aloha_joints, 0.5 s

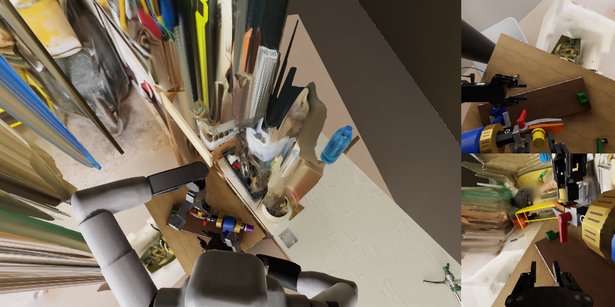R joints 14 35 -83 -99 41 -20 -8, 256 133 25, 46 88 -13, 82 -48 -33, 28. L joints -111 35 124 -101 7 -57 -58, 339 142 126, -15 3 -99, 44 90 -4, 30. Camera 37 12 1202, 47 2 -88, 5 -100 1
[-1.945, 0.615, 2.169, -1.758, 0.128, -1.001, -1.006, 0.43, 0.246, 0.613, -1.448, -1.733, 0.710, -0.353, -0.145, 0.39]

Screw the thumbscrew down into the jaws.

[-2.024, 0.592, 2.270, -1.787, -0.142, -0.650, -1.119, 0.47, 0.246, 0.613, -1.448, -1.733, 0.710, -0.353, -0.145, 0.39]
